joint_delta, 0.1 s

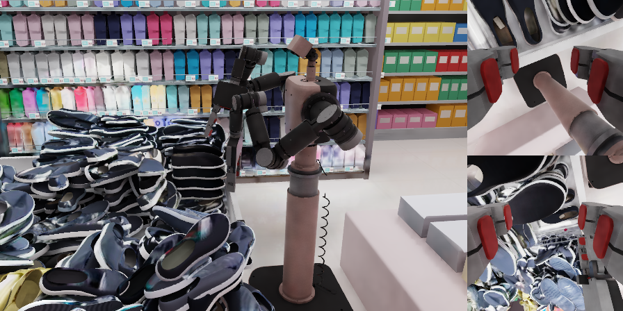R joints -12 112 -145 91 54 -119 23, 402 -69 425, 28 20 -94, -89 41 -18, 106. L joints -136 -103 134 -106 -46 123 -60, 353 107 277, -1 -34 -94, -33 -89 32, 85. Camera 525 1774 1015, -10 -93 -34, -99 10 0

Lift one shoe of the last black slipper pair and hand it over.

R534494500535556486458501 L500500500500500500500501
